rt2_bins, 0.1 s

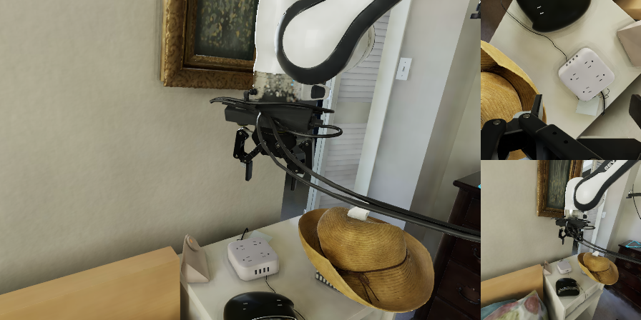R 642 -7 256, 1 -7 -100, 99 10 0, 88. Camera 451 513 503, 42 -84 -34, -88 -47 6

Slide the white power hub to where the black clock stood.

0 127 128 129 128 128 128 1
